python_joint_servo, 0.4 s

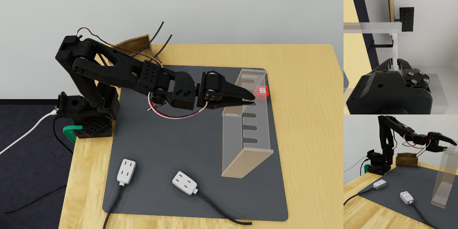R joints 14 -13 40 -26 1, 300 -74 199, 97 -24 -2, 2 -3 100, 7. Camera 151 -293 578, 3 45 -89, 100 -7 0
arm.servo_j([0.242, -0.219, 0.693, -0.452, 0.022])
arm.gripper.move(0.007)

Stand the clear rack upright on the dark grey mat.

arm.servo_j([0.231, -0.177, 0.747, -0.531, 0.060])
arm.gripper.move(0.000)
